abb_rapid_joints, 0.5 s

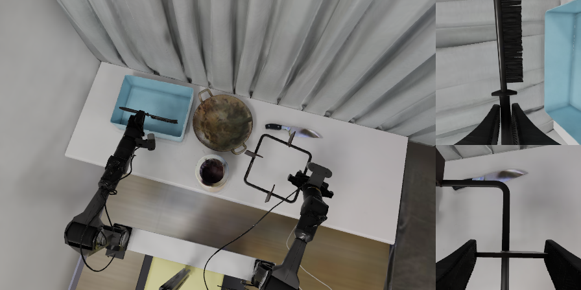R joints -14 83 -68 10 47 -10, 369 -360 251, 59 -2 -81, -15 -99 -9, 66. L joints 0 83 -51 4 -10 88, 444 287 283, 96 -1 -27, -27 6 -96, 11. Camera 77 -96 1484, 26 7 -96, 24 -97 0
T_ROB_R: MoveAbsJ [-14.5,82.6,-68.5,10.4,46.8,-9.9], vmax, fine, tool0;
T_ROB_R: g_MoveTo 66.1;
T_ROB_L: MoveAbsJ [-0.4,83.1,-50.5,4.2,-10.3,87.5], vmax, fine, tool0;
T_ROB_L: g_MoveTo 10.7;

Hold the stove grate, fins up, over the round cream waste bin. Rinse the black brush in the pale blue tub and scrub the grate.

T_ROB_R: MoveAbsJ [-15.5,84.2,-53.9,-5.3,31.5,8.5], vmax, fine, tool0;
T_ROB_R: g_MoveTo 24.7;
T_ROB_L: MoveAbsJ [2.8,98.2,-73.8,-1.0,8.3,91.6], vmax, fine, tool0;
T_ROB_L: g_MoveTo 0.0;
